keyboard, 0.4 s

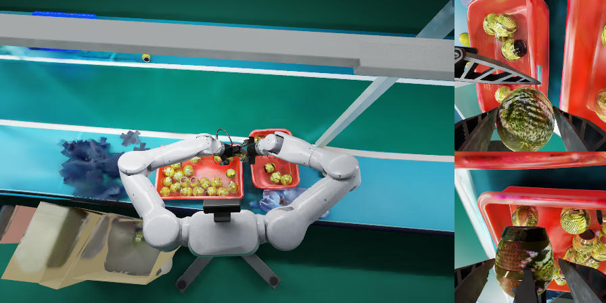R 62 1149 402, -61 79 8, 0 10 -99, 65. L 59 1148 405, 70 71 10, -71 70 0, 54. Camera 1310, -1 94 34, 100 1 0

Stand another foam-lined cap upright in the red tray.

R> d66 f6 w13 i2 q3 l6 z2 L> a45 f15 s14 k4 q2 j13 x29
